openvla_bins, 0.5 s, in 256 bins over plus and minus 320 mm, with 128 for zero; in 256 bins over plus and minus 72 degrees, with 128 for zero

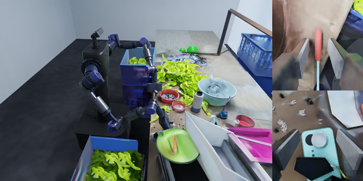R 273 313 1416, 49 74 46, -10 57 -81, 53. L 186 89 1845, -1 97 23, -94 7 -32, 26. Camera 1135, 0 -83 -56

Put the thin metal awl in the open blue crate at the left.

128 128 128 128 128 128 151 129 126 127 128 127 128 0
